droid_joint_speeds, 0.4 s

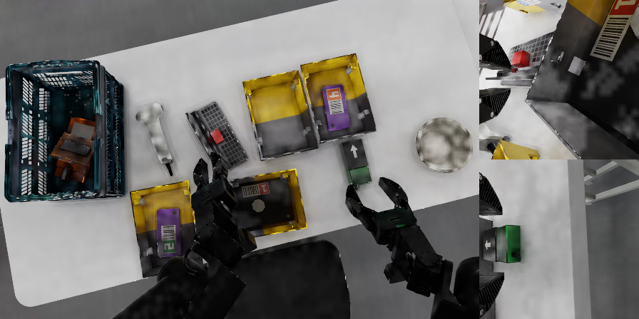R joints -62 -48 146 -100 91 51 50, 340 -280 38, 72 -3 -69, 4 100 0, 68. L joints -41 30 -89 -87 -87 22 -53, 488 79 67, 71 -1 -71, -24 94 -26, 23. Camera 384 24 853, 11 -2 -99, -25 -97 -1

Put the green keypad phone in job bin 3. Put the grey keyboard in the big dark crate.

[0.04, 0.06, -0.05, 0.12, -0.11, -0.02, -0.09, 0.29, 0.00, -0.08, 0.01, 0.17, 0.03, -0.01, 0.08, 0.77]
